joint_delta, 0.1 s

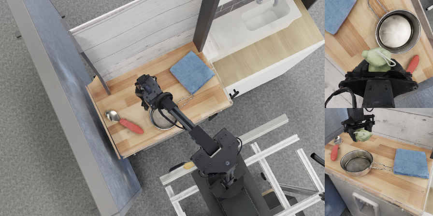R joints 14 16 13 6 61 -45, 326 85 75, 1 2 -100, -82 58 0, 44. Camera 128 138 1053, 15 -7 -99, -46 -89 0

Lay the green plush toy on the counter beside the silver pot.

R509567406493531455498
